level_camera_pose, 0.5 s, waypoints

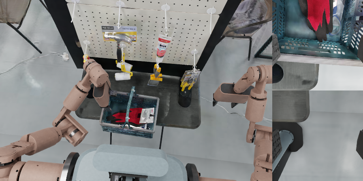R 437 1127 417, 0 100 1, 100 0 -8, 82. L -126 1213 457, 16 98 -13, -3 -12 -99, 81. Camera 1422, 1 92 40, 100 -1 0
R609782354500600501600500492082 L468803364516598487497488401081

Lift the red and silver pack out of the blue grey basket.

L472841358485598488506489401082
